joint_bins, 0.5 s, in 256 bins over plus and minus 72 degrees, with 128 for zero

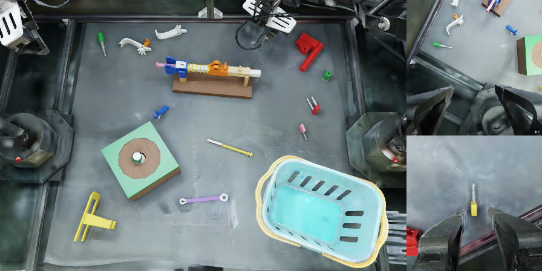R joints -49 29 -1 0 60 -103, 357 -165 24, 2 0 -100, 57 82 2, 26. L joints 64 -39 25 -9 91 33, 162 359 280, 12 -23 -97, -88 -48 1, 61. Camera -248 -5 862, 32 2 -95, 2 -100 -2

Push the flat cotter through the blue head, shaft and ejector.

128 128 128 128 128 128 102 128 128 128 128 128 128 255
